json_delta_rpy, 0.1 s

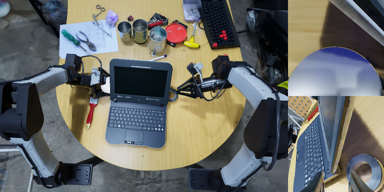R 363 -159 98, -10 90 -43, 71 -24 -67, 31. L 400 167 16, 4 -84 -54, -100 -4 0, 92. Camera 156 -11 723, 27 1 -96, 4 -100 0

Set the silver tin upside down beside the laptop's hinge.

{"right": {"grip": 0.33}, "left": {"position": {"x": 0.3, "y": -0.1, "z": -0.9}, "rotation": {"roll": 0.3, "pitch": -0.1, "yaw": 0.0}, "grip": 0.87}}
